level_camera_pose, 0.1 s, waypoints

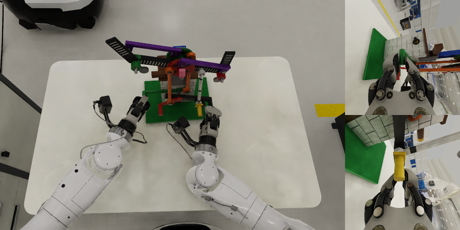R 137 819 369, 18 8 98, 31 -95 2, 14. L -96 778 391, 40 16 90, 34 -94 2, 15. Camera 897, 0 92 39, 100 0 0
R534705342518508598531405502014 L476695348540516590534406502015

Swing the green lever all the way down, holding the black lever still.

R534706342518508598530405503007 L476699347542511590522402501008
